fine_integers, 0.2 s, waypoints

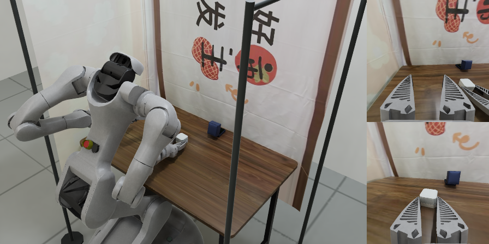R 391 52 19, 93 20 -31, 22 -98 0, 53. L 353 256 129, 93 -5 -37, -6 -100 -1, 99. Camera -836 -997 1244, 63 53 -56, 64 -77 0
39149,5247,1906,-24317,-2705,-17656,5295,35310,25569,12931,25725,-774,17532,9926

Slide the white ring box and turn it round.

39151,5248,1910,-24323,-2712,-17644,4717,35314,25561,12918,25735,-783,17528,10088
